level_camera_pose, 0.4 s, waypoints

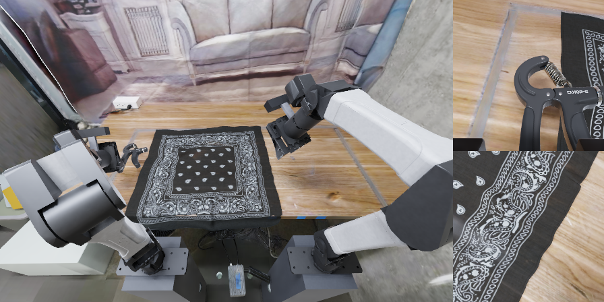R 184 440 408, -21 90 38, 86 -1 50, 51. L -412 536 442, -7 63 77, 99 -6 13, 16. Camera 618, -1 72 69, 100 2 0
R546610352479590538586499550051 L397634360493563577599494513016

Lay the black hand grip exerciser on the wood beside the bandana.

R546611352479591536586500551051 L375643359480559578597498526000
